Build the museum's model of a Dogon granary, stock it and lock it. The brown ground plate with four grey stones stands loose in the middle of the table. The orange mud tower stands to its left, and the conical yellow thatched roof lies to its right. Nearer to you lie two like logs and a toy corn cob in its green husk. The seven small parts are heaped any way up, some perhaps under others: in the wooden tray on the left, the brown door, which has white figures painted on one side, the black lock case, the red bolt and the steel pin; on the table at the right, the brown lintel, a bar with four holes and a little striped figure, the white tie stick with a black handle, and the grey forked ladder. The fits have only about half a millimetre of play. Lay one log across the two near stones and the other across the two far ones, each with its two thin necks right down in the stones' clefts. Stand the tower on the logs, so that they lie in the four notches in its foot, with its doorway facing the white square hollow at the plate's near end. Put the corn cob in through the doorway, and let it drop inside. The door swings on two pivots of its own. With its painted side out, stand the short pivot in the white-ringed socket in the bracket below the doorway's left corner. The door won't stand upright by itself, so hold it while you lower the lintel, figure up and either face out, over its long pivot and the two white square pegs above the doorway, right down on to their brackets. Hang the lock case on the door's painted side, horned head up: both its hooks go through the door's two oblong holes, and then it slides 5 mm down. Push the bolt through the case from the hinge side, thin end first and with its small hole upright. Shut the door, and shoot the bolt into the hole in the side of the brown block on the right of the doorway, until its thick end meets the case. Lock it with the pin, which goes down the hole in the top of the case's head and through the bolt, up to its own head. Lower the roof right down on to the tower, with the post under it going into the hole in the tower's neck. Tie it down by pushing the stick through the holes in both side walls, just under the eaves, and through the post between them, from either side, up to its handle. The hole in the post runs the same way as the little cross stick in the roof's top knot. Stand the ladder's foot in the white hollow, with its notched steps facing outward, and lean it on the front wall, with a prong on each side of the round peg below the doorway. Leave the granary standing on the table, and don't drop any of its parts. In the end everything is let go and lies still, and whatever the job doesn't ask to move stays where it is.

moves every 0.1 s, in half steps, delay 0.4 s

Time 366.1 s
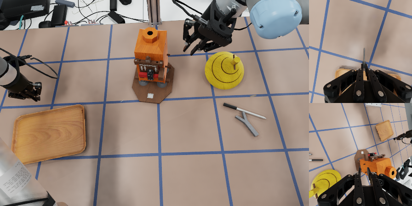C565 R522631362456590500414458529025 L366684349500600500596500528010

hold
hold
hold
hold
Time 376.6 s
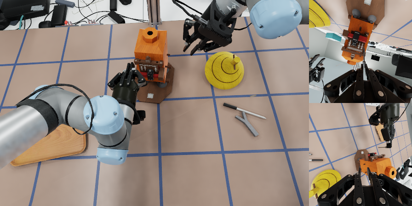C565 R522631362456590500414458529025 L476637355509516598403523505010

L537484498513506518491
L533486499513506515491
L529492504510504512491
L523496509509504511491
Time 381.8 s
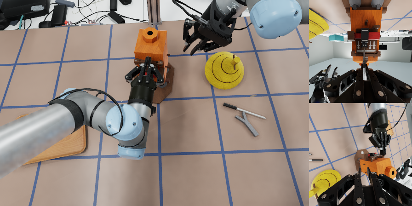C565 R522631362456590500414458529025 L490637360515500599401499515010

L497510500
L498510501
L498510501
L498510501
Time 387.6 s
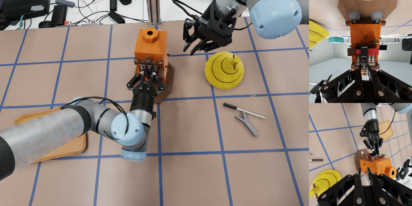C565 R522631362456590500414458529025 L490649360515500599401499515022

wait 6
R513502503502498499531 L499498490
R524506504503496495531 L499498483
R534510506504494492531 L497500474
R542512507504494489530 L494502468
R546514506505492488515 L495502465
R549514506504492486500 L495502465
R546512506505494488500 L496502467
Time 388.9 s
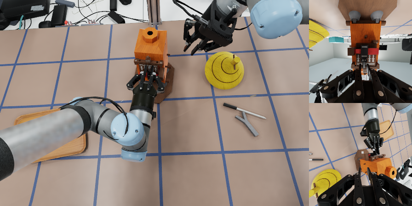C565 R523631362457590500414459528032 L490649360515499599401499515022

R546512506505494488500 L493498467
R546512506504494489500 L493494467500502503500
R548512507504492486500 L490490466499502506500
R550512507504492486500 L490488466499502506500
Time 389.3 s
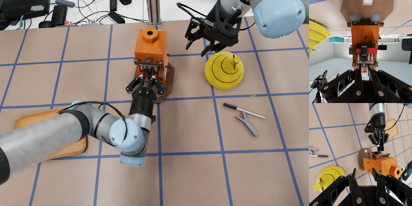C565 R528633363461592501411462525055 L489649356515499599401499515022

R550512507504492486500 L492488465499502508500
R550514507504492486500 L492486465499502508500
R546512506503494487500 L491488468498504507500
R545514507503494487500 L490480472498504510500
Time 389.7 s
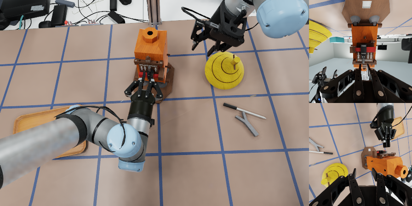C565 R534634363466594501408467522055 L488648353515499599401499515022

R546514506503494487500 L489474475499506511500
R548516507503492487500 L485468479499506514500
R549516509503492487500 L485464482498506517500
R550516507503492487500 L485462482498508517500
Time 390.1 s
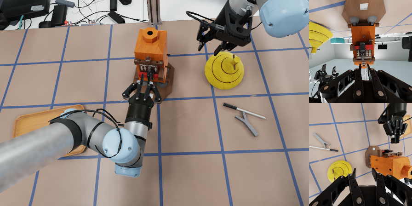C565 R540636364471596502406471519055 L487646349516500599401496516022

R550516507503492487500 L485460482500508518500
R548516507503492487500 L486462483498506517500
R548516507503492487500 L486462483498506517500
R548516507500492487500 L484462484498506517500
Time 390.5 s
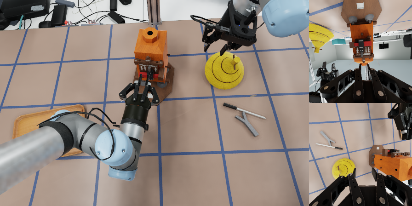C565 R545637365476597502404476515055 L486642346519501598402491519022

R548516507500492487500 L484462484500508518500
R549516506500492487500 L483460483500508518500
R550514507501492486500 L483460483500508518500
R550514507501492486500 L483460483500508518500
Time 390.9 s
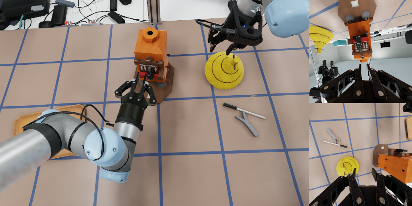C565 R551639366481598503403481512055 L484637344522503598404484522022

R546514508503492487500 L484462484500506516500
R545514507500492487500 L486462483500506516500
R545516507500492487500 L486462483500506516500
R546516506500492487500 L484460484500508516500
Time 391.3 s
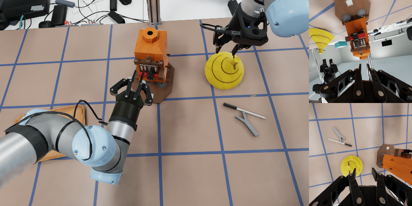C565 R556640366486599502401486509055 L483631343524504597406477525022

R548514507500492487500 L486458486500508516500
R548514507500492487500 L486458486501508517500
R548514507500492487500 L486458486501508517500
R545514507498492488500 L486458486501506517500
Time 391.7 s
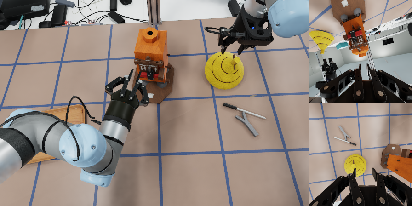C565 R562642367492600502400492505055 L481627341527506596408471527022

R536512506499494490500 L488466489500506513500
R527510504499496493500 L488468489500504513500
R517506504 L489472491499504511500
R510504502 L489472491501504510500
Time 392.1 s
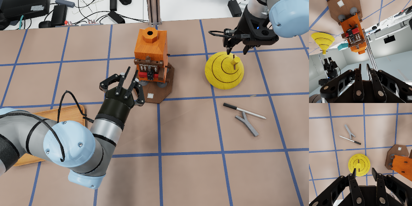C565 R567643368497600502400497502055 L479621339530508595412465530022

R506502501 L489474491501504510500
R504502502 L491476492499504508500
L491478492499504508500
L494480492501504507500
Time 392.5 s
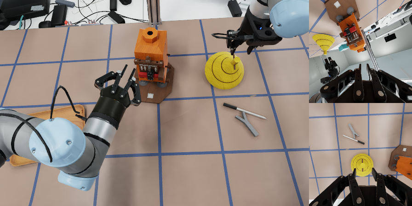C565 R571644368500600502400500500055 L478617338531509595414460532022

L494482492501504507500
L495482494501502507500
L493484495499502506500
L495486497
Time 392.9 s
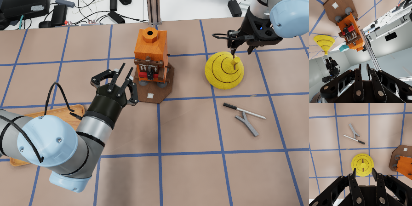C565 R571645369501600502400501500055 L477614337532510594416457533022

L495488497501502504500
L496490495
L496490495
L497492497500502503500
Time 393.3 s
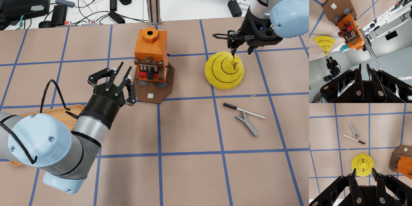C565 R571645369501600501400501500055 L476612336533511594418454534022

L497494497
L496494498500502503500
L496494498
L496494498500500503500
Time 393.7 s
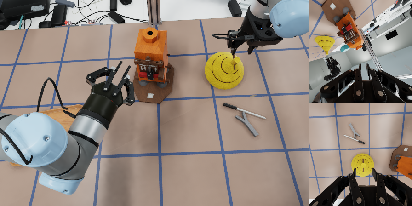C565 R571645369501600502400501500055 L476610335534511594419453535022

L496494498500500503500
L497494497500500503500
L497494497500500503500
L497494497501502504500
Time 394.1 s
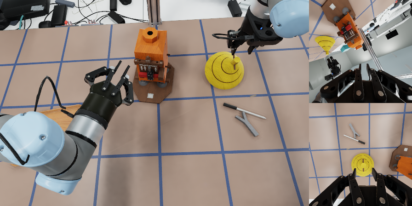C565 R571645369501600502400501500055 L475609335534511593419453535022

L496494498
L497494500
L497496500
hold
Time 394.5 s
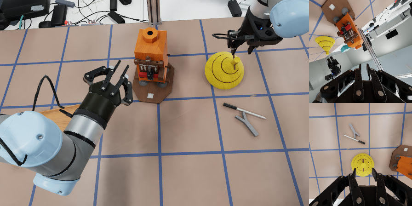C565 R571645369501600502400501500055 L475609335534511593420452535022

hold
hold
hold
R500512500498500501484
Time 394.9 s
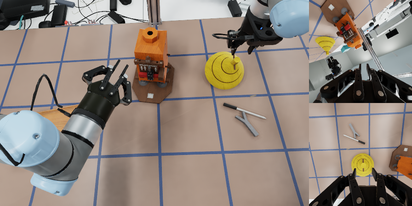C565 R571645369501600502400501500055 L475608334535511593421451536022

R498524501498500501484
R498536501497498503484
R498546504
R500544503
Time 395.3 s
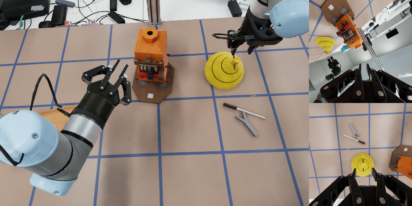C565 R571645369501600502400501500055 L475608334535512593421450536022

R500546503
R500546503
R500548500
R500542500
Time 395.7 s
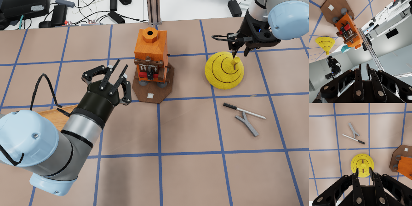C565 R571648369500600501400500499039 L475608334535512593421450536022

R500538500
R500536500
R500528500
R500520500
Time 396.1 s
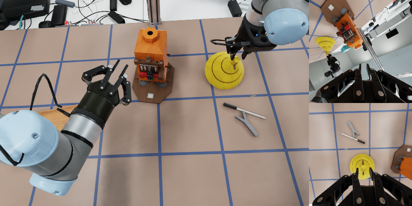C565 R571653369500600500400500499039 L475608334535512593421450536022

R500514500
R500508500
R500506500498500501461
R500502500498500501461
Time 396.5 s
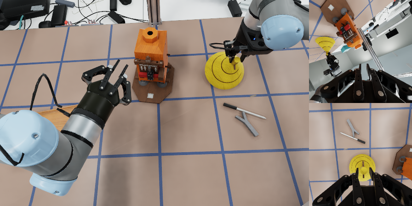C565 R571657369500600500400500499039 L475608334535512593421450536022

R500500500498500501461
hold
R500496500500500500476
R500496500500500500477
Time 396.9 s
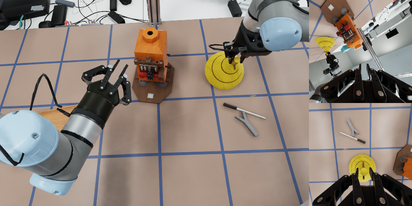C565 R571658369499600500400499499039 L475608334535512593421450536022

R500496500500500500477
hold
hold
hold
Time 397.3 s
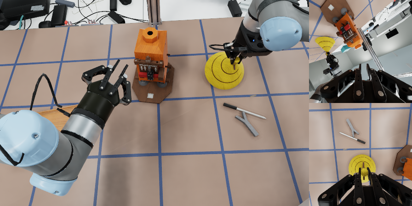C565 R571658369499600499400499499023 L475608334535512593421450536022

hold
R500474500
R500450500
R500426500
R500410500
R500428500
R502448499
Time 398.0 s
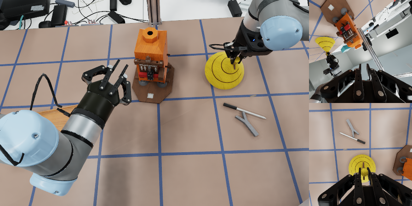C565 R571657369499600499400499499023 L475608334535512593421450536022

R502470499
R502484499
R500492500
hold
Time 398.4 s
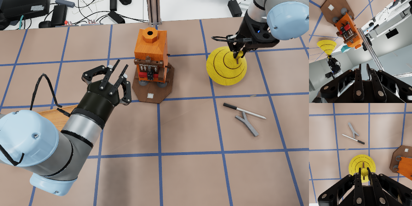C565 R571648369499600499400499499023 L475608334535512593421450536022

hold
hold
hold
hold
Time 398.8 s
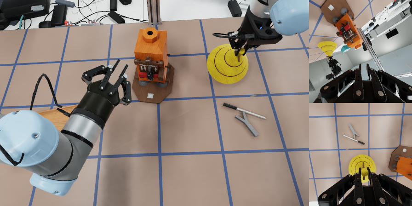C565 R571646369499600499400499499023 L475608334535512593421450536022

R474466506503516503490
R449428514502532506490
R423396520505546509490
R407374523503556510490
R399364522503562513490
R395362518502564514490
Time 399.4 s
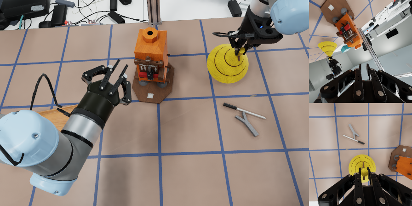C565 R570644369499600500400499501023 L475608334535512593421450536022

R393364516499566514490
R394368513499566514490
R392374512497566515490
R394384510494564515490
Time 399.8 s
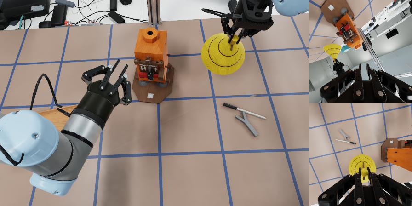C565 R560631372495600502403495522023 L475608334535512593421450536022

R393390509494564515490
R394394508493564516490
R394402508493564516490
R394406508491564518490
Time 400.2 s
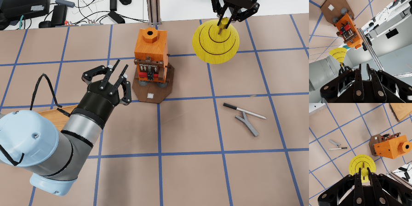C565 R548614374490599504413489548023 L475608334535512593421450536022

R396414509489564517490
R396420509489564517490
R397428511486564517490
R397434511486564517490
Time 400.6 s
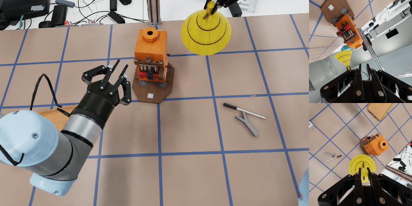C565 R535600375484599506429485569023 L475608334535512593421450536022

R410448510487556516490
R424460509487546513490
R437472509491538511490
R445478509491532508490
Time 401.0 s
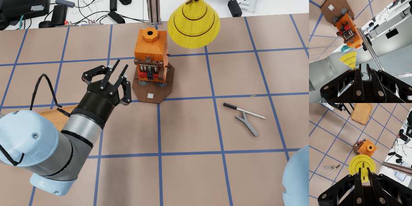C565 R523590376479598506451484586023 L475608334535512593421450536022

R454484507492526506490
R457488507492526506490
R457490507491526508490
R455492509491526508490
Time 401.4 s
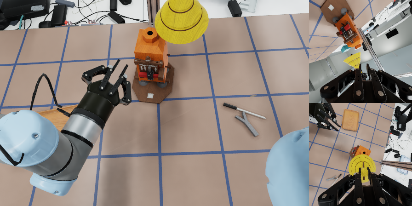C565 R513584377475596507471486595023 L475608334535512593421450536022

R452492509491528508490
R458494509492524506490
R458496509492524506490
R458498509491524508490
